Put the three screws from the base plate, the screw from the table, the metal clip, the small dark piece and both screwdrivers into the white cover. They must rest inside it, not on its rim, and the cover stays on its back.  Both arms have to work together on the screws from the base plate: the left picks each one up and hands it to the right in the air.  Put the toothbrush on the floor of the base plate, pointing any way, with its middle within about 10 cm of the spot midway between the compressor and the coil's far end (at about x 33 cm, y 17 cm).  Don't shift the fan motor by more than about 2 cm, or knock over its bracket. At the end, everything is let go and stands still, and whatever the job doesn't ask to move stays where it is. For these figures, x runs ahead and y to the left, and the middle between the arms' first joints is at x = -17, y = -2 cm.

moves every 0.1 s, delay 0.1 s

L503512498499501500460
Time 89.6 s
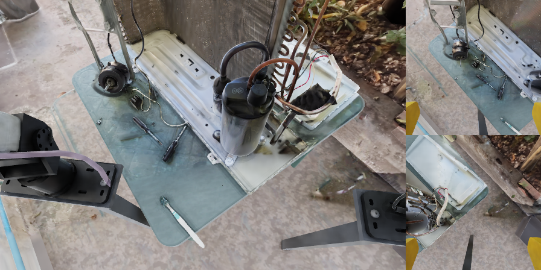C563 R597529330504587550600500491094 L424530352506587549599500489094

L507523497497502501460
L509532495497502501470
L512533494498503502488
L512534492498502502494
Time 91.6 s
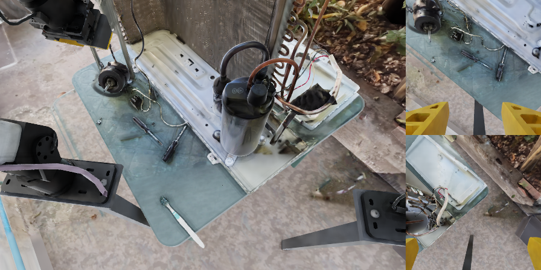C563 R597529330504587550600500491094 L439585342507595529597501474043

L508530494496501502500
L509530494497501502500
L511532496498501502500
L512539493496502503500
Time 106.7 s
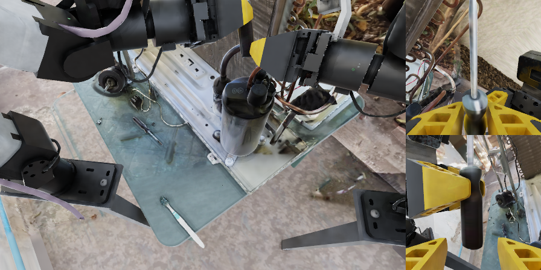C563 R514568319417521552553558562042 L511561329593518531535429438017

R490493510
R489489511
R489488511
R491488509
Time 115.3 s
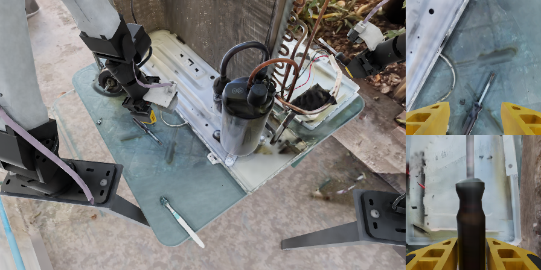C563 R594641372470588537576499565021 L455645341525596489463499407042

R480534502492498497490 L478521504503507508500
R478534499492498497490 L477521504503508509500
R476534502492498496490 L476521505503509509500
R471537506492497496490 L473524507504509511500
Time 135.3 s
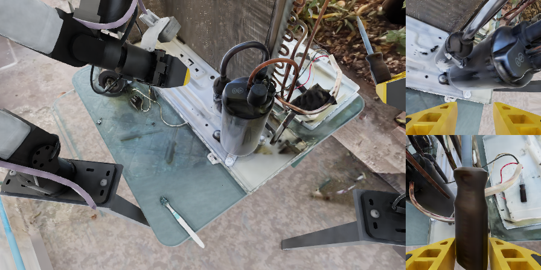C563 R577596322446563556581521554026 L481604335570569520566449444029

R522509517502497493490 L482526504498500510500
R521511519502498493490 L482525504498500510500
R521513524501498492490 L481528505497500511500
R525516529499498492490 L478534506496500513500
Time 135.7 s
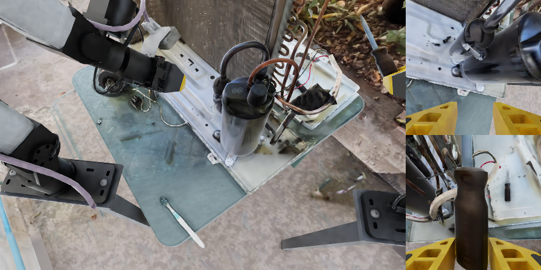C563 R584600330450568554581514556026 L477611337563575518570455444029

R518512521499498494490 L481527503497500510500
R514515521500498494490 L480526503497500511500
R511519524500497493490 L479528503497501511500
R512525529498497492490 L476533504496500513500
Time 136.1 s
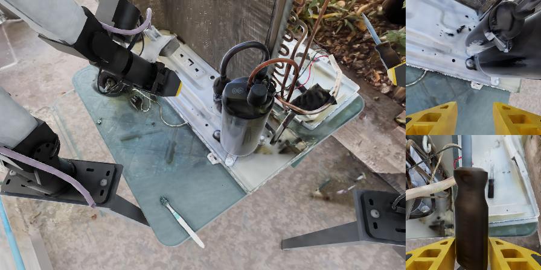C563 R592605338456572553582509556026 L473619340556581516573461444029

R508519520498498495490 L479526501496500511500
R506521519498498494490 L479526501496500511500
R505525522498498494490 L478528503496500511500
R505531527497498493490 L475534502495500513500
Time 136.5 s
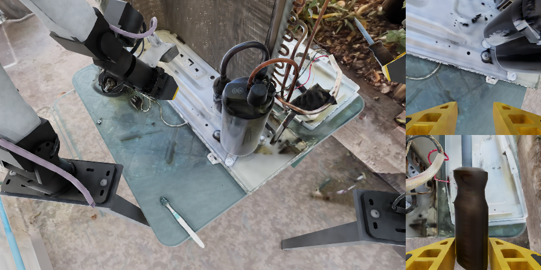C563 R595612347461577551582503558026 L469626342548587514576467444029

R503524517497499496490 L478527498496500511500
R501525517496499497490 L478526498496500511500
R500528520495498497490 L477528500495500512500
R498534525494497496490 L474533501494500514500
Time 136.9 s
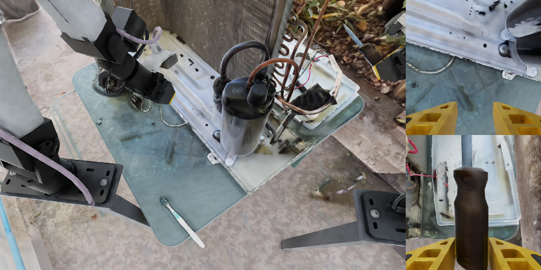C563 R597622356466582547580499560026 L464634345538592512579474444029

R497526516495498497490 L477526498495500511500
R496527514494498497490 L476526497496500511500
R496530517494497497490 L475528498495500512500
R494538520493497497490 L472533499494500514500
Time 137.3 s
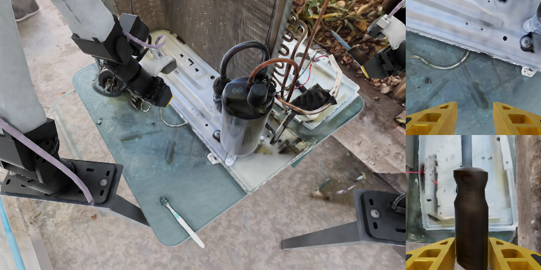C563 R597629362469585542578498562026 L460641347530595510580480444029

R493531510493498498490 L476525496495500511500
R492531508493498498490 L475525495495500511500
R492533512493497498490 L474527496494500512500
R490539517493497497490 L472532497493500514500
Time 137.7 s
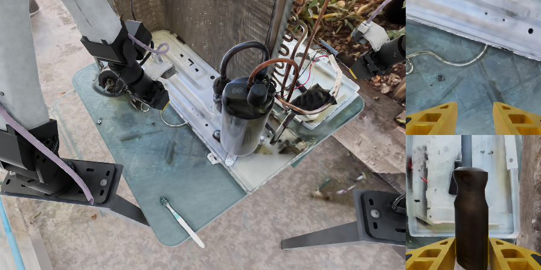C563 R595640370471589535575498566026 L455649350520598507582488444029

R490532508494498499490 L475526493494499512500
R489532506494498499490 L476526493495500512500
R490534509493498498490 L476529493494500512500
R488540514493497497490 L474534494493499513500
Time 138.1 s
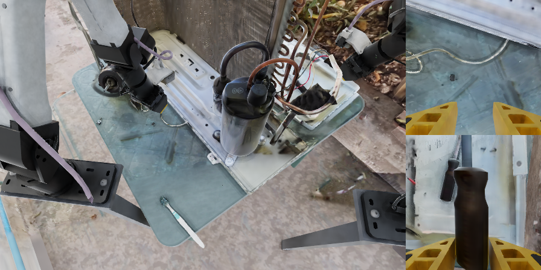C563 R593649375473591530573499568026 L451655352512599506582493443029

R489532506494498498490 L476526490494499511500
R491535501495499499490 L478526489495499509500
R494536500495500500490 L480528489495499506500
R494539501495500500490 L481531489495499505500
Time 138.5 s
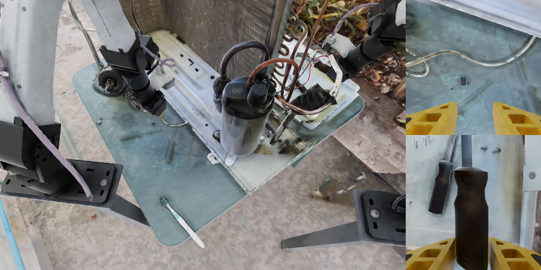C563 R590659380476593526571499570026 L448663353504600503582499443029

R492538496495499500490 L482528488496499504500
R493526494496499501490 L485519489496499503500
R495521494497500501490 L487516489496499503500
R497519495 L488515490497499503500
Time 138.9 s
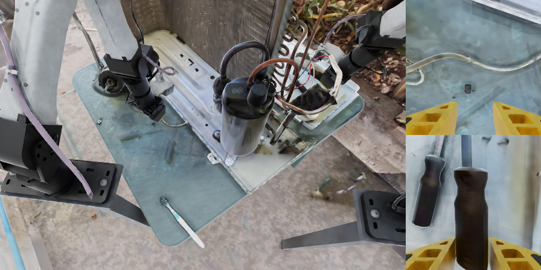C563 R589668381477595523571500571026 L446670353502600502582499443029

R497520495 L488516488496499503500
R496521492 L488516486496498502500
R495519492 L488514487496498502500
R496516494 L488512487496498502500
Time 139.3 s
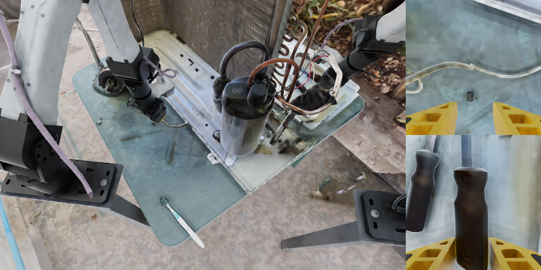C563 R589672381477595522571500570026 L445673354502600503582500443029

R496512496 L489510487496499502500
R496509496 L490508487496499502500
R496508495 L490507486496499502500
R496508495 L490507487496498502500
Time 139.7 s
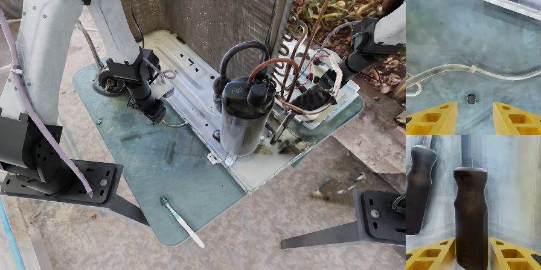C563 R589673381477595522571500570026 L445674354502600503582500443029

R496508494 L490507486496498502500
R496508494 L491506488497499502500
R496507494499500502514 L494503491
R496504496499500502510 L496501493
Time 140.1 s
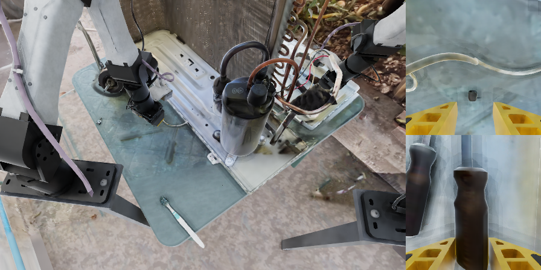C563 R589675380477595522571501570026 L443675352501600501583500443029

R497502497499500502508 L497501494
R497501498 L498501495
R498501498 L499500497
R499501498
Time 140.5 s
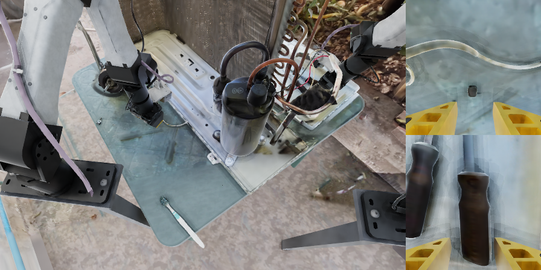C563 R589675380476595522571501570035 L443675351500600500583500443029

L500503500
L500506501
L501507501
L501505503
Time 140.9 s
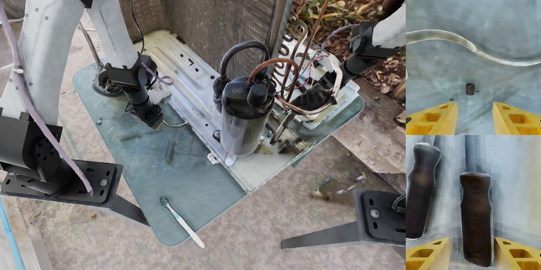C563 R588675380476595522571502570035 L442677349500600498582499443029

L502501508
L503499510
L503499510
L503499510
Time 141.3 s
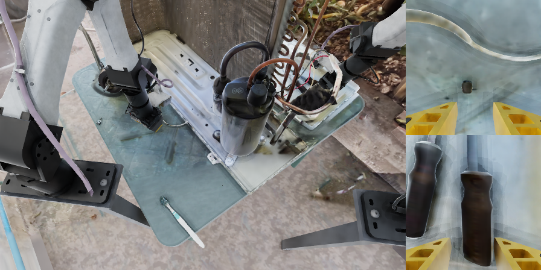C563 R588675380476595521571502570035 L442678349500600498582499443029

L502499507
L501499504
L501500502
hold
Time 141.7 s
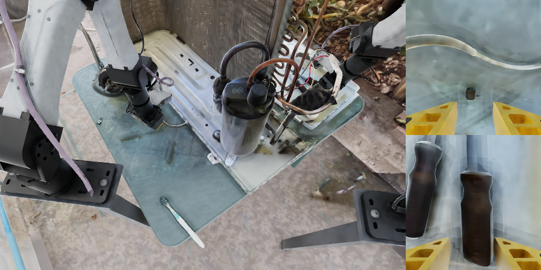C563 R588675380476595521571502570035 L442677350500600499582500443029

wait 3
L499501500
L498502500500501500500
L497504500
L496505499500502500500
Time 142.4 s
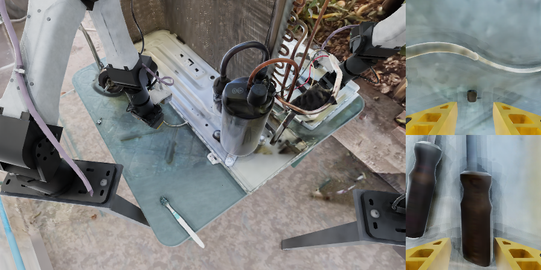C563 R588675380476595521571502570035 L442678351500600500582500443029

L497506498
L498506498
L499505499
L499503499
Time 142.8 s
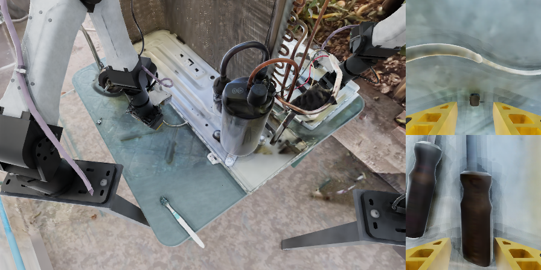C563 R588675380476595521571502570035 L442679351500600500582500442029

L499502499
L499501498
L499501498
L499501498
L499501498
hold
L499502499
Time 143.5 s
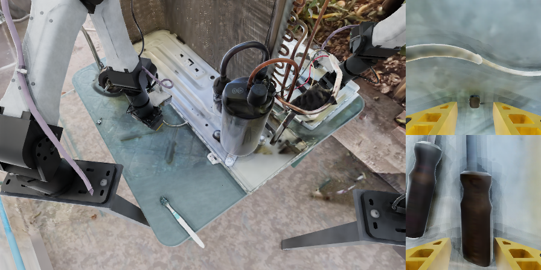C563 R588675380476595521571502570035 L442680351500600500581500442029

L500504499
L500504499
hold
hold
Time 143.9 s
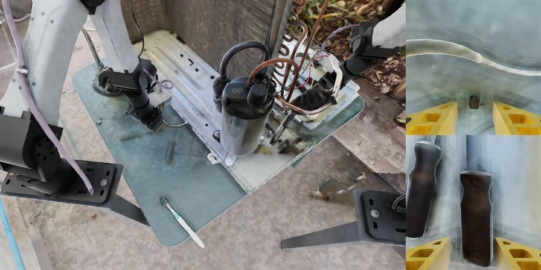C563 R588675380476595521571502570035 L441680350500600500581500442029

hold
L500501499
L499501497499500500500
L499501497499500500495
L499501497499500500495
L500501497499500500495
L501501497499500500495
L501501497499500500495
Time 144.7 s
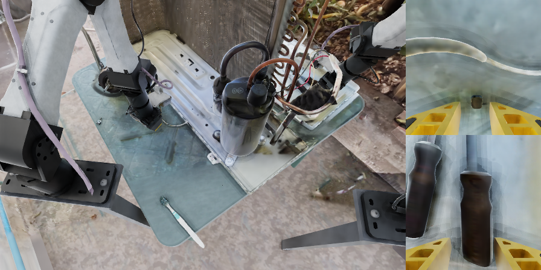C563 R588675380476595521571502570035 L441680351499600500581500442022

L501501497499500500495
L501501497499500500495
L501501497499500500495
L501501497499500500495
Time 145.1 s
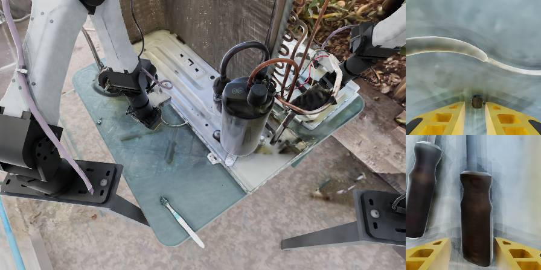C563 R588675380476595521571502570035 L441680351499600500581501442015

L501501497499500500495
L501501497499500500495
L501501497499500500495
L501500497499500500495
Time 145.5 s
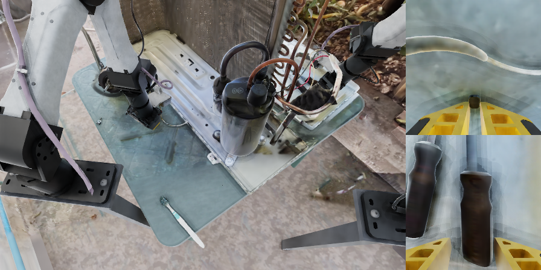C563 R588675380476595521571502570035 L441680351499600500581501442007

L501500497499500499495
L500500497499500500495
L501500497499500500508
L501500497
L501500497
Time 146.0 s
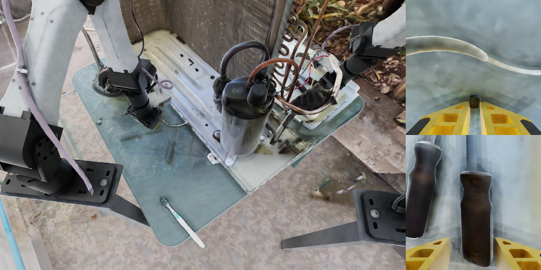C563 R588675380476595521571502570035 L441680351499600500581501442007

L500500497
L500500498
hold
R500490501 L501498502500500499500
R500479502 L502496506501500499500
R502465502501501500500 L503495510502500499500
R503450504503502501500 L505493513503500499500
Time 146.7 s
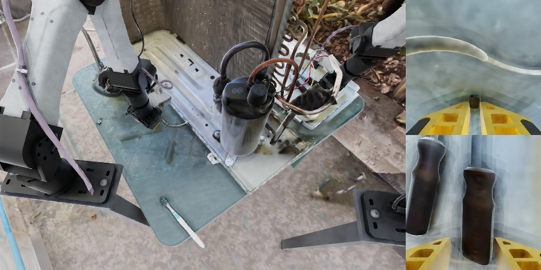C563 R588675378475595519571504570035 L441680351499600500581500442007

R505441510505503501500 L505492516504500498500
R507438509507507503490 L506489520505500498500
R508440502507511505490 L507487524506500498500
R509447497506513507495 L507485526507500498500
